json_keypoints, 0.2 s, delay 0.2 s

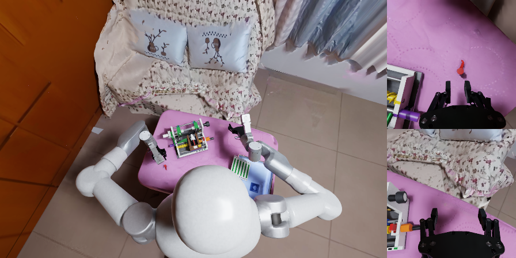R 470 -235 227, 81 10 -57, 12 -99 -1, 69. L 330 223 92, -41 -26 -87, -45 89 -6, 23. Camera 46 33 1262, 37 -1 -93, -7 -100 -2
{"right": {"points": [371.9, -246.8, 295.8, 464.4, -190.8, 227.2, 474.7, -279.2, 226.7]}, "left": {"points": [380.2, 254.6, 196.3, 320.7, 242.2, 90.6, 340.2, 203.7, 93.0]}}

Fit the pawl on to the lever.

{"right": {"points": [369.0, -248.5, 295.6, 461.4, -193.4, 226.3, 472.4, -281.7, 228.0]}, "left": {"points": [378.4, 247.0, 194.7, 315.6, 244.6, 90.2, 331.5, 205.2, 90.3]}}
